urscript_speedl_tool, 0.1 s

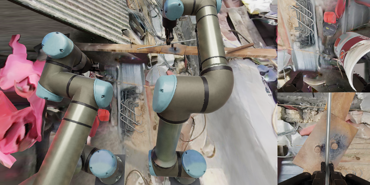R 171 557 748, 11 99 3, 10 1 -100, 7. L -242 535 499, -2 87 49, -100 -2 -1, 88. Camera 1050, -1 82 57, 100 1 0

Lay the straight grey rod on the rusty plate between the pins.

speedl(in_tool([-0.004, 0.001, 0.033, 0.00, 0.00, 0.00]), a=5) # right
rq_move(255) # right
speedl(in_tool([0.000, 0.000, 0.000, 0.00, 0.00, 0.00]), a=5) # left
rq_move(0) # left
